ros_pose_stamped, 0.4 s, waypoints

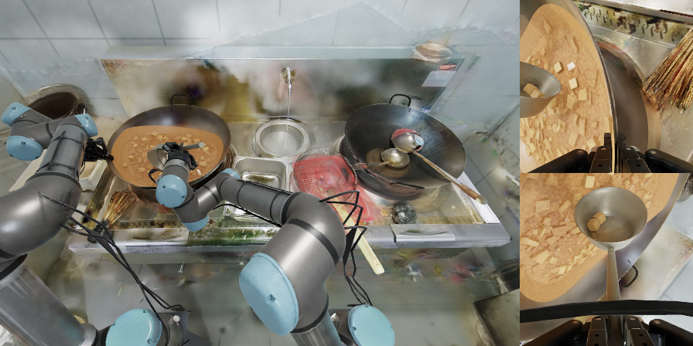R 562 260 339, 92 16 -36, 17 66 73, 16. L 602 591 245, 21 -44 -88, -35 80 -48, 8. Camera -75 -14 965, 63 -1 -77, -2 -100 0
right_pose: {position: {x: 0.5622, y: 0.2598, z: 0.3393}, orientation: {x: 0.292, y: 0.771, z: 0.289, w: 0.487}}
right_gripper: {position: 0.0162}
left_pose: {position: {x: 0.6016, y: 0.5913, z: 0.2452}, orientation: {x: -0.198, y: 0.948, z: -0.242, w: 0.059}}
left_gripper: {position: 0.0080}

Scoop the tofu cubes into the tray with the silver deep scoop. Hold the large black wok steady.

right_pose: {position: {x: 0.5247, y: 0.2685, z: 0.3354}, orientation: {x: 0.298, y: 0.779, z: 0.284, w: 0.472}}
right_gripper: {position: 0.0000}
left_gripper: {position: 0.0005}
